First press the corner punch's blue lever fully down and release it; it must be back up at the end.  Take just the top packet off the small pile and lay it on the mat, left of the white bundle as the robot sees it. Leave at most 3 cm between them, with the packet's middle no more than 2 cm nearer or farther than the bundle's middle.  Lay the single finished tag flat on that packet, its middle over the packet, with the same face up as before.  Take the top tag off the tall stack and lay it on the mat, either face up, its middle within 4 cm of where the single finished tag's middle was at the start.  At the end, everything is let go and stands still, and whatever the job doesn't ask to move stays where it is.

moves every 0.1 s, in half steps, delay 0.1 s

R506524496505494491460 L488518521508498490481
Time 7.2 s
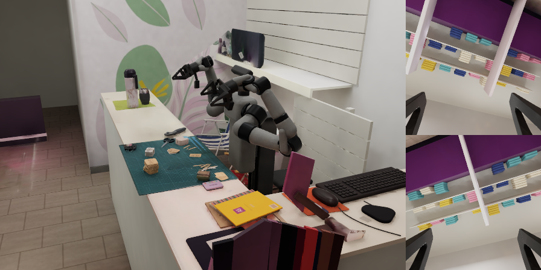C520 R459603755414537466524471407082e521650823 L503602639414537465547531417085e593648629

R513546488512488485460 L473538543514496480481
R512552490515488484460 L470546551511498476490
R511552489513488483460 L471544549511498476500
R513558488513486482461 L471544549514494475500
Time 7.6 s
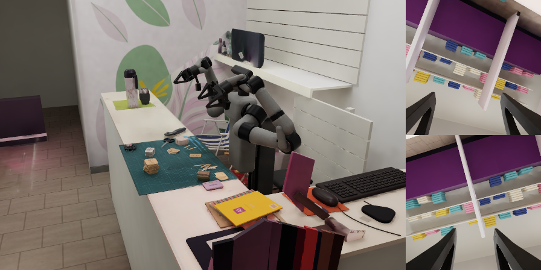C520 R461611754420548463528475407023e522650823 L498609646420550468553533422069e591644627

R512554490513488483477 L473544550513496477500
R513552488515488484500 L473546550513498477500
R514556486515486482500e494500500 L471548549514496475500
R514556486515486482500 L473546548512498475500
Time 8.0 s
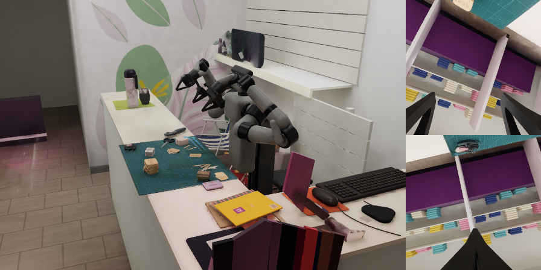C520 R463624752432563462533480408000e523651823 L491618657431566472560533427069e585634624

R516550487515486484500 L473546548512498475500
R518550487515484484500 L473546550514496475500
R513554488515486484500 L475546548511496476500
R516554487515486484500 L476544551511496476500
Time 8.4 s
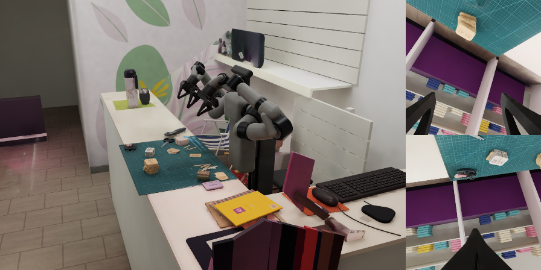C520 R465632750441571462538483409000e522650823 L486625665441578477567531432069e579625622

R518558486515486482500 L473544554514496475500
R516554487515486482500 L475540548512498479500e457432505
R515554489515486482500 L473536550514498480500e456432509
R516558487515484482500 L473534554512498479500
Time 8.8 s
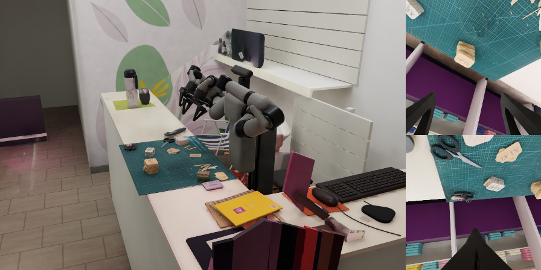C520 R467643748453581464544486411000e521649824 L481635673457589484575526438069e569614623

R515554489515486484500 L474534552512500481500
R515554489515486484500 L473540548514498480500
R517556489515484482500 L471544553517496477500
R516554491515484482500 L473544548515496478500
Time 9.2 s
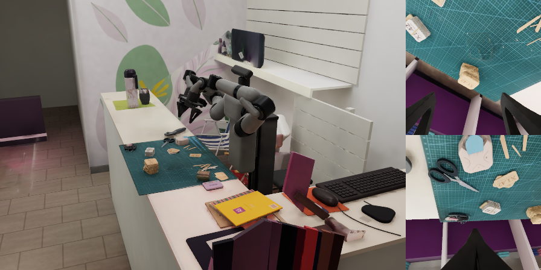C520 R470654746466589468550489414000e519647824 L476641684469595493579521442069e559605626

R514552490515486484500 L475544548513496477500
R514556490515484482500 L472546551516496476500
R514554492515486484500 L473544548515496478500
R508558495511490489500 L475546548515496478500
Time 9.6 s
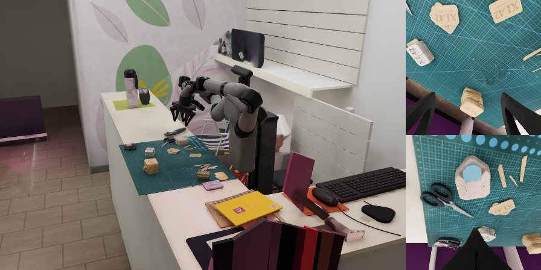C520 R472664745480595475556490418000e516646824 L470649693484599502583515446069e546601630

R506568496507492494500 L472546551516494476500
R510568495505492493500 L474544546515496478500
R510534495503494497500 L479548545515496478500
R506508496 L478552547516496476500e441508531
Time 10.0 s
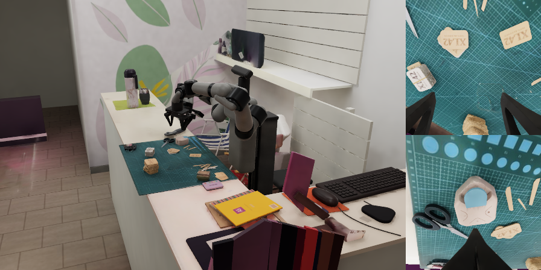C520 R472675745483596478558492419000e515646824 L465657702498599513586508450069e534601635

R504500495 L479552543515496478500
R506500496 L485558539510500485500
R505500498 L485564535509500488500
R503500497 L488566532507500488500
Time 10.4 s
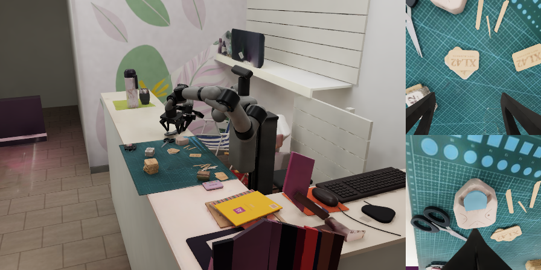C520 R472676745484596478559492420000e515646824 L461667709509597521588502453069e525604640

R503498497 L494544521505500493500
L499534513
L500536506e491498507
L501540503e491498507
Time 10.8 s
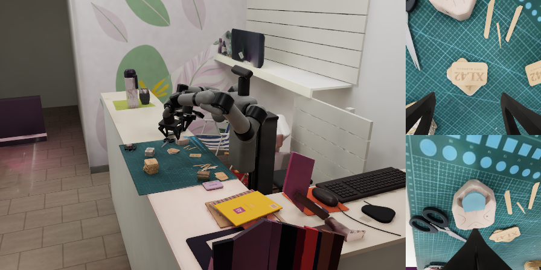C520 R473676745484596478559492420000e515646824 L459675711511597523589501454069e521607642

L505534504
L503522508
L502520505
L502520505
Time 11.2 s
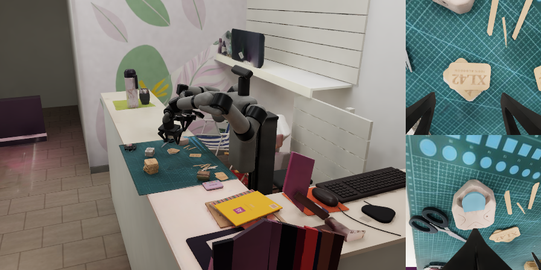C520 R473676745484596478559491420000e515646823 L459681711513597523589499454069e520609642

L502518505
L503518503
L500518500
L501512503
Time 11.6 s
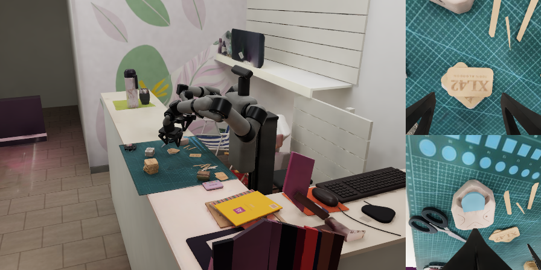C520 R473676745484596478559491420000e515646823 L459684712511597523589501453069e519613641

L503506499
hold
hold
hold
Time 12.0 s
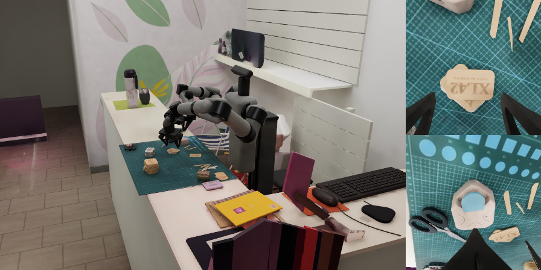C520 R473676745484596478559491420000e515646824 L459685712512596524589500454069e519616640

R507518505 L504510501
R512530509 L505520504
R511534511 L507526505499502497500e497556490
R506522507 L509522504e498550493
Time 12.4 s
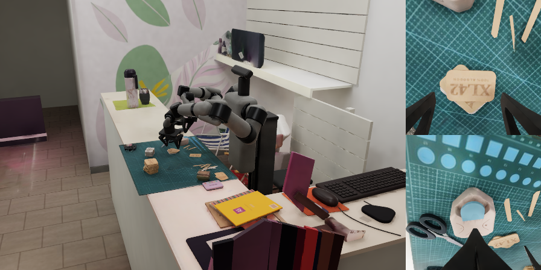C520 R475680746484596478560492421000e517648824 L460688712512597523588500453069e519620640

R503518503 L506514502
R501518503 L504504501
R501520503 L503504499
R499518502
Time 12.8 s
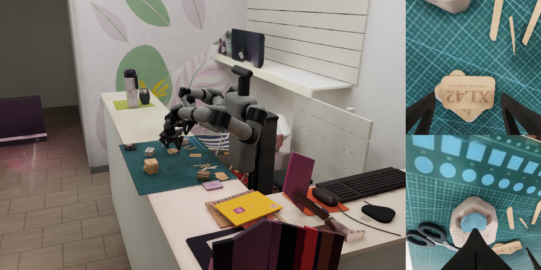C520 R475683746483596478560492421000e519649824 L460689712513597523588500453069e519624639

R499518502
R499518502
R500516500e502516501
R499510502e500514500
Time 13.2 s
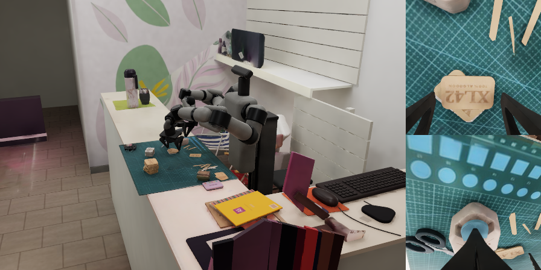C520 R475686746485596477560490421000e519650824 L460689712513597523588499453069e519624639

R497502503
R499504504
R499504504
R499504504
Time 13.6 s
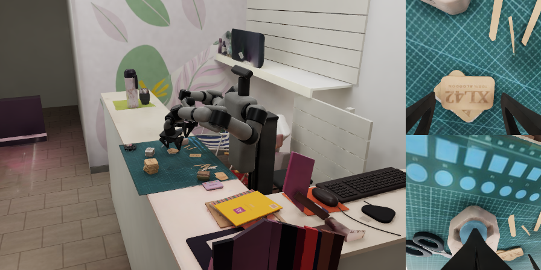C520 R475686746484596477560491421000e519651824 L460689712513597523588499453069e519624639

R499504504
R499504504
R497502501
hold
R499502502
R499502504
R499502502
R497502501
R499506502
R499508502
R499508502
R499508502
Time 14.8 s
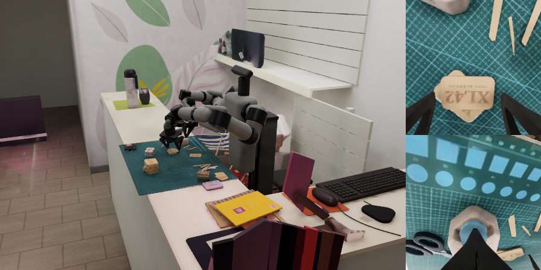C520 R475686746484596477560491421000e519651824 L460689712513597523588499453069e519624639

R499508502
R499508502
R499508502
R499508502
R499508502
R499508502
R499508502
R499508502
R501508503
R501508503
R499508502
R499480502 L500506500
R499452502 L500514500
R490430503493506506540 L502512501
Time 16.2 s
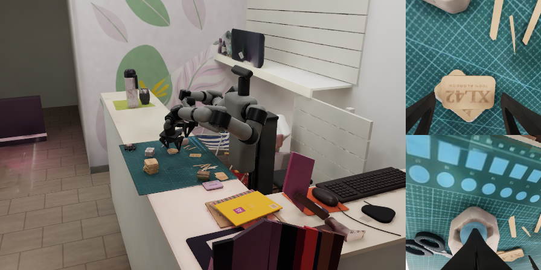C520 R476681746484596478560492420004e520651824 L460690712513597522588499453069e519625639

R476426506486512514540 L499506502
R474428507484514515540
R481448506488510510540
R486456503490508509540
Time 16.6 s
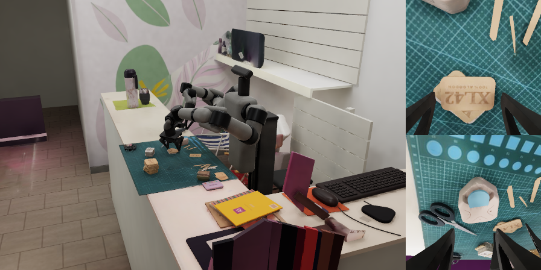C520 R472671747475593474556492417057e521651824 L460690712513597522588499453069e519625639

R487458501490508509532
R484456503488508508516
R489464502491506507505
R490468503492506505500
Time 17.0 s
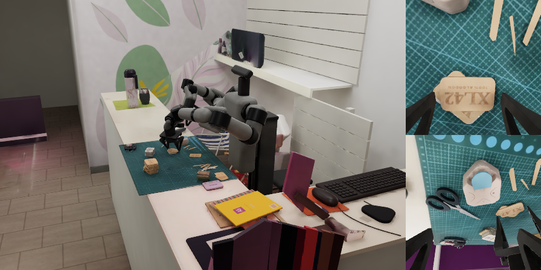C520 R470665748469590471553492416089e522652824 L460690712513597523588499453069e519625639

R491472501492504503500
R491474501492504503500
R494474500493504506500
R494474500493504506500
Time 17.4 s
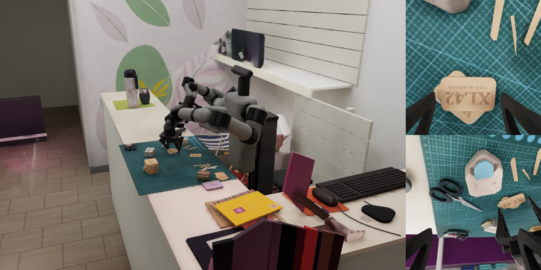C520 R469662749465589470551491415089e522652824 L460690712512597523588500453069e519625639

R494474500492504503500e506490502
R496480499493502502500e504490501
R499494497
hold
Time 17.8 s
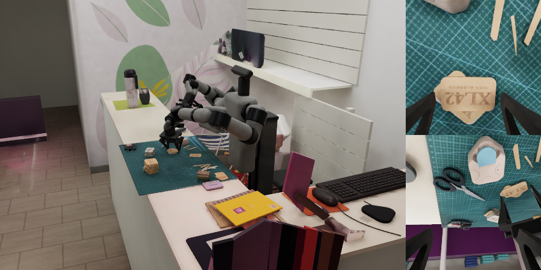C520 R468659749462587469550491414089e523651824 L460690712512597523588500453069e519625639

R501496496
R501496496
R501496496
R501498496
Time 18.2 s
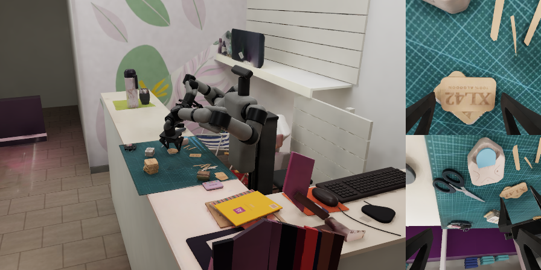C520 R468659749462587468550490414089e523651824 L460690712513597523588500453069e519625639

hold
hold
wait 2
L500504500
L500506500
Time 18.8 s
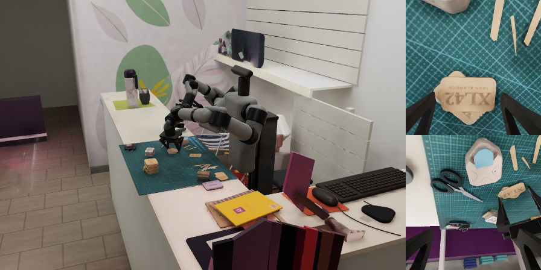C520 R468659749463587467550490414089e523651824 L460690712512597523588500453069e519625639

L500504500
hold
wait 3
L499502502
hold
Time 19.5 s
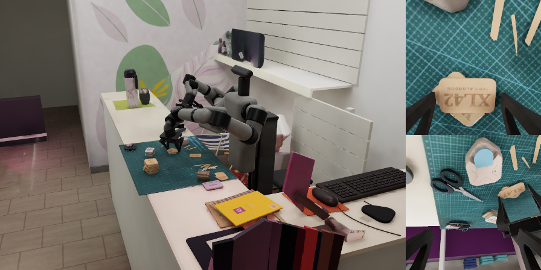C520 R468659749463587467550489414089e523651824 L460691712512597523588500453069e519625639

hold
hold
hold
L500500500500500500481
L500500500500500500481
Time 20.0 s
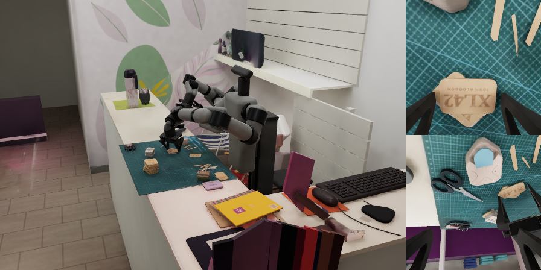C520 R468659749463587467550489414089e523651824 L460691712512597523588500453061e519625639

L500500500500500500490
L500500500500500500494
L498500499500500500494
L498500499500500500494
L490474488500496500504
L481448476
L465448457500492500500e509450499
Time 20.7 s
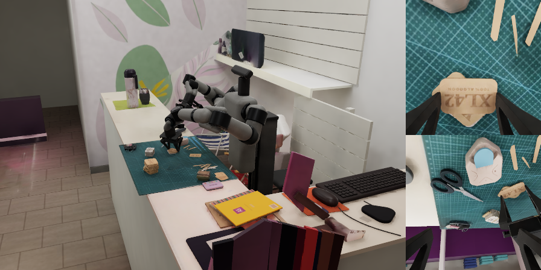C520 R468659749463587467550489414089e523651824 L459687710513596523588499453057e519622639

L452462439499488502500e509448499
L448474435497486501500
L467476464501492503500
L469480463499492502500
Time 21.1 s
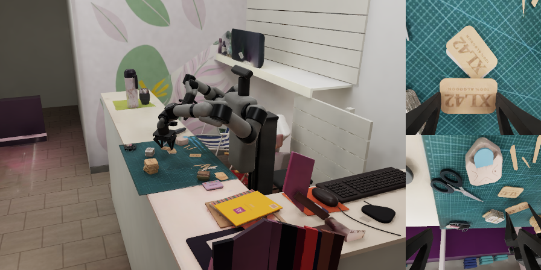C520 R468659749463587467550489414089e523651824 L451683701510597524592501460057e520617639

L467482451498492499500e500466506
L457480439500490500500e496462509
L465474461499494502500
L472488479501496503500
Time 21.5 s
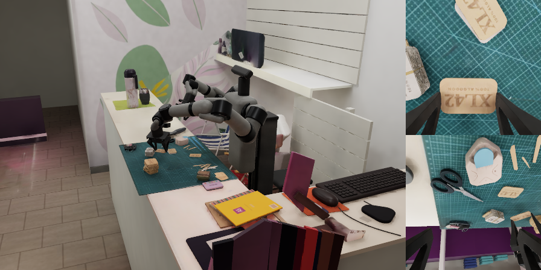C520 R468659749463587467550489414089e523651824 L445682690510597524594499466057e520614639

L477508476
L480514473
L485516477498498499490e492504503
L489510483498498499504e495506502
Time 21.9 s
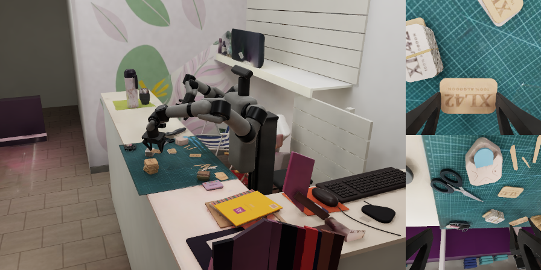C520 R468659749463587467550489414089e523651824 L441683687509596525594500467057e519615639

L489504485
L492502488
L500510494
L502510501
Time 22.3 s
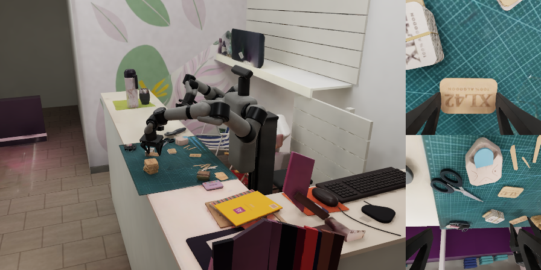C520 R468659749463587467550489414089e523651824 L439685684508597525595500468057e518618639

L500510500
L501514496
L501508496
hold
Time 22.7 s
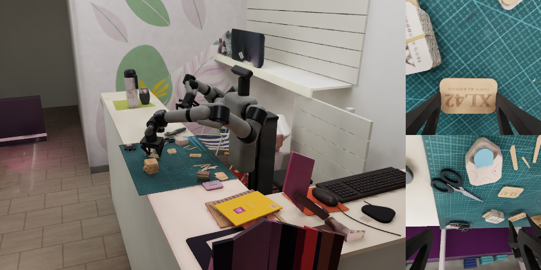C520 R468659749463587467550489414089e523651824 L439688685509596525594500467057e518620639

L499496497
L500498496
L500498496
L499498497500498500490
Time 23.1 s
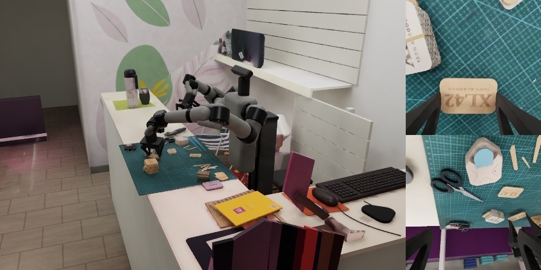C520 R468659749463587467550489414089e523651824 L439688685509597525595500467057e518621639

L499498497500498500504
hold
hold
hold
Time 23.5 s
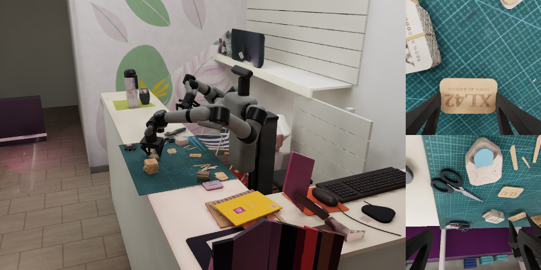C520 R468659749463587467550489414089e523651824 L439688685509597525595500468057e518621638

L500508500
L501514498
L500516500
L500516500
L497516501
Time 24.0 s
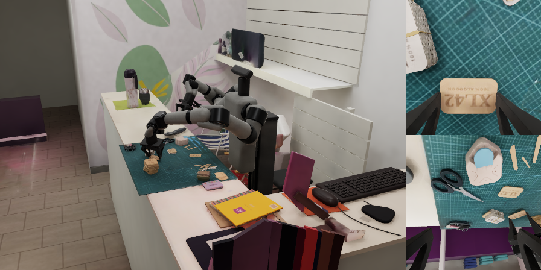C520 R468659749463587467550489414089e523651824 L440690684509597524595499468057e518623638

L497516501
L500512500
L503508499501500498514
L500500500500500500509
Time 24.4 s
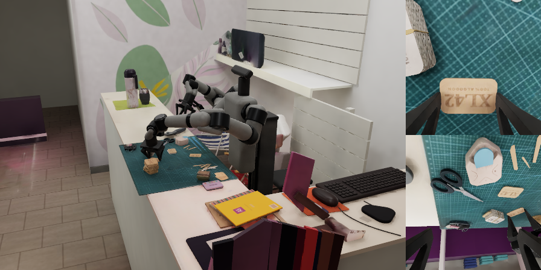C520 R468659749463587467550489414089e523651824 L439692684509597525595500468060e518627638

L500500500500500500505
hold
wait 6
L506474502498500499500
L512446502497498501500
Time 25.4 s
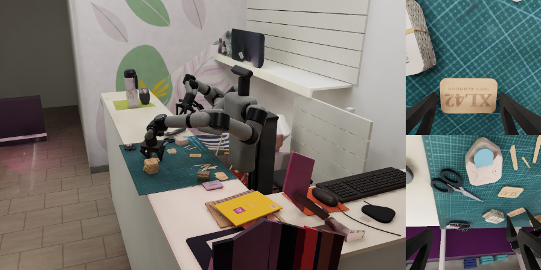C520 R468659749463587467550489414089e523651824 L440692684510597524595499468066e519625637

L534448511492494503500
L555462514490488505500e535426486
L562484517490490503500e531426490
L555484512489490507505
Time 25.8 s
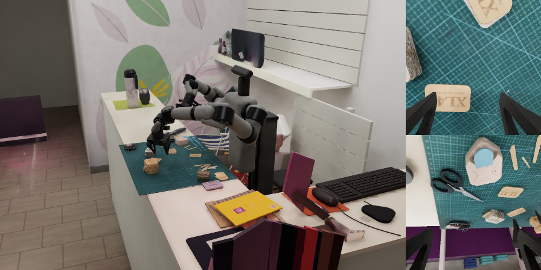C520 R468659749463587467550489414089e523651824 L452686688508598517596496474067e524616635

L558488516489488507505
L559490520491488507500
L559494518491488507500e523460500
L562494517490488505500e522460504
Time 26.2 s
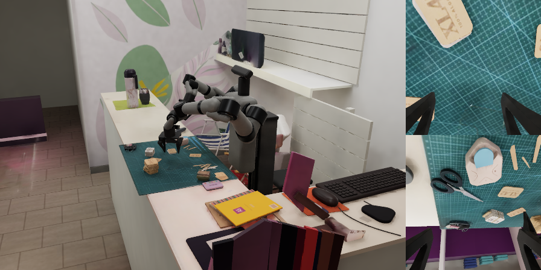C520 R468659749463587467550489414089e523651824 L465685692505599510598497483070e529610634

L558492516490490505500
L558494517489490507500
L562498517489488507500
L561498519490490505500
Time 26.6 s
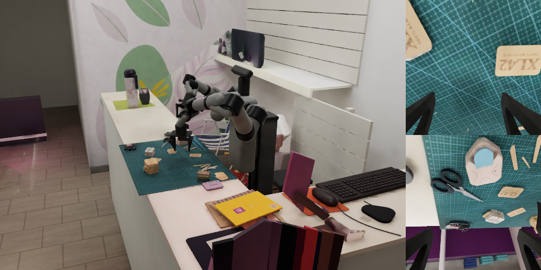C520 R468659749463587467550489414089e523651824 L478684696502600502599498490070e531606635

L531498508495494502500
L526506505
L531512509
L534514511
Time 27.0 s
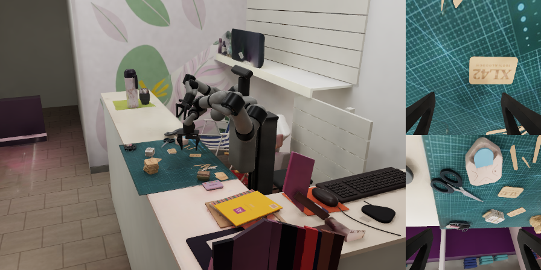C520 R468659749463587467550489414089e523651824 L484685697502600500600498492070e532606635

L525512507499498502500e501496503
L521508506e500490504
L516506504
L506502502
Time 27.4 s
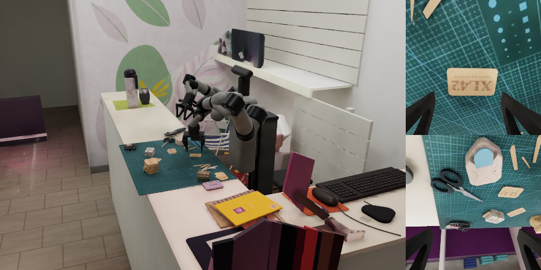C520 R468659749463587467550489414089e523651824 L489687698502600501600498493070e532606635

L502508501
L502512501
L502516501
L503518499e491494507
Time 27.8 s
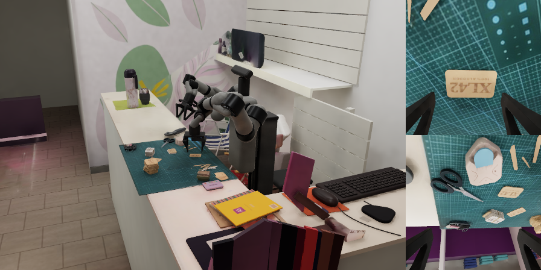C520 R468659749463587467550489414089e523651824 L489688699501600501600499493070e532607635

L500512500e495490509
L500506500
hold
L497500503
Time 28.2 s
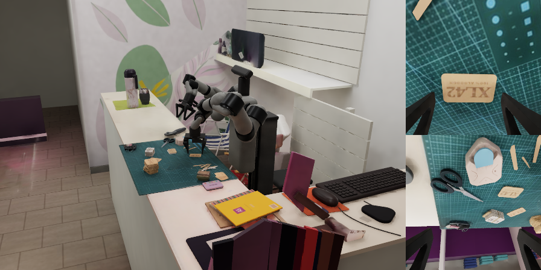C520 R468659749463587467550489414089e523651824 L489690698501600500600499493070e531606635

hold
hold
hold
hold
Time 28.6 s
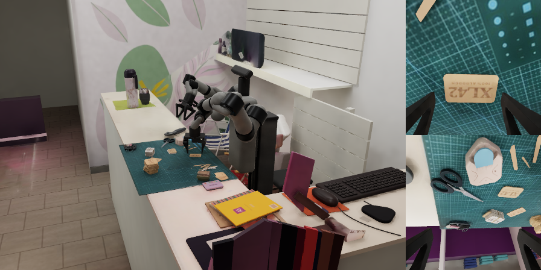C520 R468659749463587467550489414089e523651824 L489690699500600501600500493070e531606635

hold
L502506501
L502512501
L504516501
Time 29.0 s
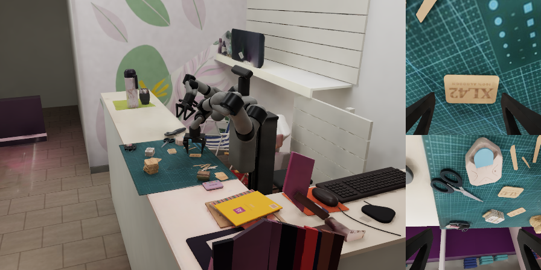C520 R468659749463587467550489414089e523651824 L489690699499600500600501492070e531606636

L504518500
L504512500
L503506499
hold
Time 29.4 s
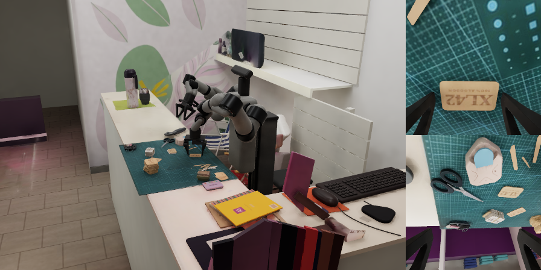C520 R468659749463587467550489414089e523651824 L489692699500600501600500492070e530607636

Le499494504
Le499494504
hold
hold
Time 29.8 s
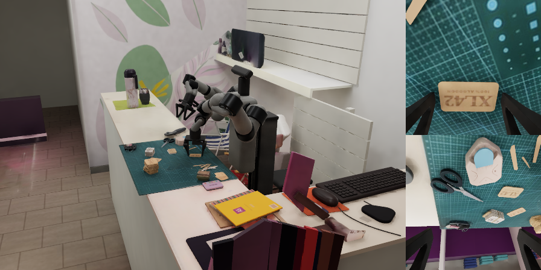C520 R468659749463587467550489414089e523651824 L489693699501600501600500492070e530607636

hold
L498500499500500500480
L498500499500500500480
L498500499500500500489
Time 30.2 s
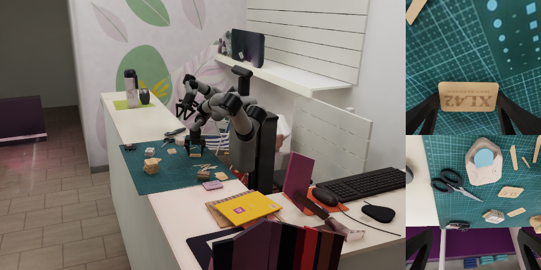C520 R468659749463587467550489414089e523651824 L489693699501600501600500492057e530606636

L500500500500500500494
L499500502500500500494
L500500500500500500493
L490476498
L479452494499502502504
L454456487499506502500
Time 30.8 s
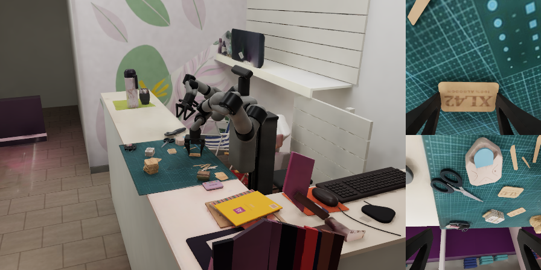C520 R468659749463587467550489414089e523651824 L489689699501600500600499491057e530604637

L432472481499510504490
L437484480497510501490
L439484481497510501504
L435488480497510501500e487510499
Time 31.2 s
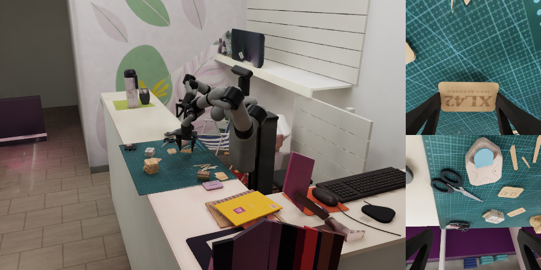C520 R468659749463587467550489414089e523651824 L473684694497600499599502483057e530601638

L439490481499510502500e486518497
L442496484500510500490
L441498480499510497490
L441494482498510499504
